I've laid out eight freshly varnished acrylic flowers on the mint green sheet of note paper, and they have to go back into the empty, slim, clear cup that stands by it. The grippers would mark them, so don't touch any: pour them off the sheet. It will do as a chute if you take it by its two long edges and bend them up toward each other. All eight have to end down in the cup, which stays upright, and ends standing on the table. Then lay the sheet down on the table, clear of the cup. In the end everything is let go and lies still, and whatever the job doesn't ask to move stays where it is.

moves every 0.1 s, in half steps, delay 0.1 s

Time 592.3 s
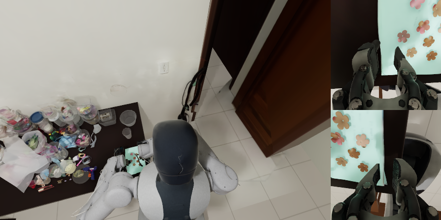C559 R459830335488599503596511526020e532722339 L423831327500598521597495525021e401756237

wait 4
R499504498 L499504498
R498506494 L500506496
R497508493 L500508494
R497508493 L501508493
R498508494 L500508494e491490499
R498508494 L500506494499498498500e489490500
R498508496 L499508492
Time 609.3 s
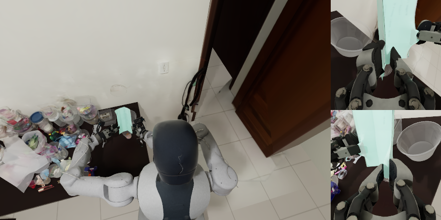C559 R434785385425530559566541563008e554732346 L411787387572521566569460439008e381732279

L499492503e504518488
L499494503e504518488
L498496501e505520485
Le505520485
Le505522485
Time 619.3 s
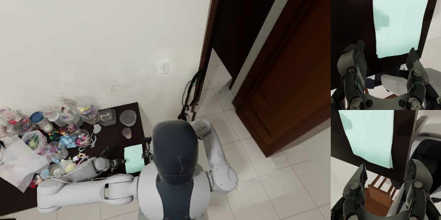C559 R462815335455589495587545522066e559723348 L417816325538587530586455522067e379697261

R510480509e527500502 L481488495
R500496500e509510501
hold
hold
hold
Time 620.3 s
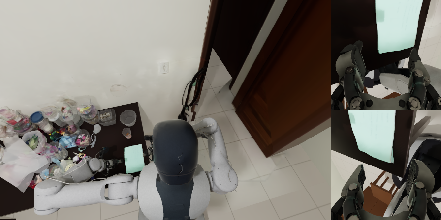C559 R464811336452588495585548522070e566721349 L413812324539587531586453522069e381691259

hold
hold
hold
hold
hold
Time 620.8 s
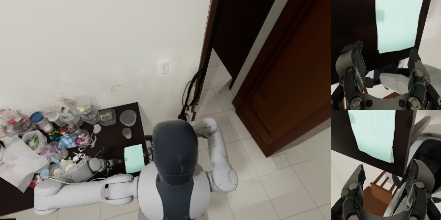C559 R464811336452588495585548522070e566721349 L413812324539587531586453522069e381691259

done
